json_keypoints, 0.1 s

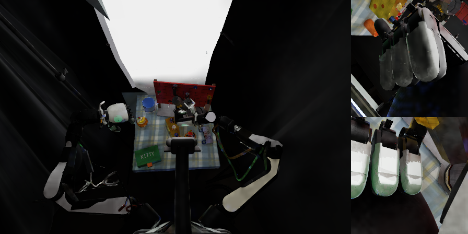R 528 -9 178, 92 9 -37, 32 -74 60, 44, tips 49 113 70, 59 49 82, 27 85 -5, 45 78 -12, 57 81 -32. L 388 283 194, -36 -31 -88, 44 -89 13, 61, tips 35 -116 75, 39 -32 84, 18 -76 6, 34 -76 -8, 48 -75 -21. Camera -30 3 1076, 47 2 -88, 1 -100 -1
{"right": {"points": [417.6, -20.6, 222.8, 518.3, 14.2, 158.9, 538.5, -33.1, 197.2], "thumb": [48.6, 112.5, 70.0], "index": [59.2, 49.5, 82.0], "middle": [27.1, 84.9, -4.5], "ring": [45.1, 78.2, -12.1], "little": [56.7, 80.5, -31.7]}, "left": {"points": [431.5, 320.2, 299.6, 405.7, 247.3, 199.3, 370.3, 318.9, 188.8], "thumb": [34.7, -116.1, 74.9], "index": [39.2, -32.4, 83.5], "middle": [18.4, -76.0, 5.5], "ring": [33.6, -75.6, -7.9], "little": [48.5, -75.3, -21.1]}}

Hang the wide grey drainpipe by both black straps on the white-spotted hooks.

{"right": {"points": [424.7, -20.9, 223.5, 532.2, -1.7, 172.8, 538.6, -16.5, 184.7], "thumb": [48.6, 112.7, 70.0], "index": [59.2, 49.6, 82.0]}, "left": {"points": [431.5, 320.3, 299.6, 406.9, 245.3, 199.7, 369.3, 321.2, 188.4], "thumb": [34.7, -116.0, 74.9]}}
